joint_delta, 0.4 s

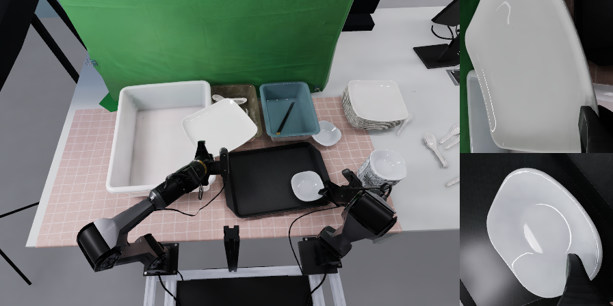R joints -49 83 -24 47 51 -45, 194 -337 49, 36 41 -84, -53 -65 -54, 29. L joints -51 71 -59 32 46 29, 276 97 244, 67 -22 -71, -73 -1 -68, 3. Camera -159 36 1055, 48 -1 -87, -4 -100 -1

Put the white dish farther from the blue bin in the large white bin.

R536533517553441459490 L615544462499537454497
